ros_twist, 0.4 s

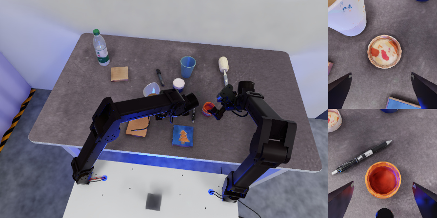R 380 -238 82, 36 51 -78, 82 -58 0, 80. L 321 -27 78, 45 13 -89, 29 -96 1, 79. Camera -159 -29 879, 52 3 -85, 11 -99 3

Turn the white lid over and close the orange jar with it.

right_twist: {linear: {x: -0.006, y: -0.009, z: 0.027}, angular: {x: 0.00, y: 0.00, z: 0.00}}
right_gripper: {position: 0.080}
left_twist: {linear: {x: 0.026, y: -0.010, z: -0.011}, angular: {x: 0.01, y: 0.03, z: 0.06}}
left_gripper: {position: 0.080}
